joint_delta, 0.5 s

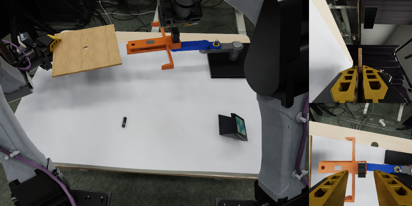R joints 25 121 115 -54 6 12, 482 -20 173, 50 13 -86, 22 -98 -2, 50. L joints 34 130 58 71 68 -91, 467 357 106, 83 -56 0, 1 1 100, 6. Camera -85 -3 556, 58 6 -81, 6 -100 -3

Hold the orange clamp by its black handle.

R501538496503505503501 L480575653414545504494
